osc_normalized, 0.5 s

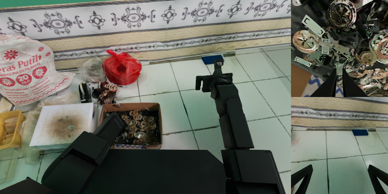R 611 -277 352, 85 -10 -52, -1 -99 17, 99. L 421 165 56, -11 -11 -99, 64 -76 1, 10. Base. Camera 218 25 835, 50 0 -86, 1 -100 1

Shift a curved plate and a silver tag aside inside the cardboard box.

[0.000, 0.000, 0.000, 0.000, 0.000, 0.000, -0.98, 0.111, 0.165, 0.356, -0.002, 0.039, 0.010, 0.84, 0.000, 0.000, 0.000]
